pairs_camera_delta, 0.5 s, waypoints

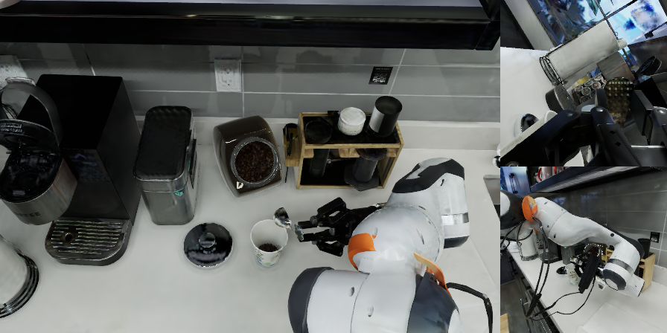R 116 140 874, -98 8 -17, -2 -94 -35, 27. Camera 972, 0 -61 -79

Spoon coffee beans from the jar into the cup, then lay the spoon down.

position x=+37 y=-2 z=+42 rotation rx=+25.0 ry=+23.6 rz=-21.9 grip=-27
